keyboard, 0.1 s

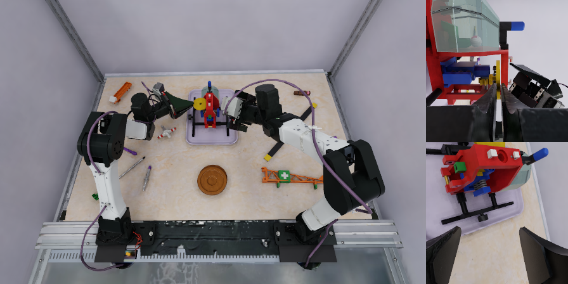R 64 698 524, -69 47 55, 24 -57 79, 77. L -108 717 579, 85 1 53, 1 -100 0, 5. Camera 855, -2 87 49, 100 2 0

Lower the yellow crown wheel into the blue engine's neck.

L> d4 x5
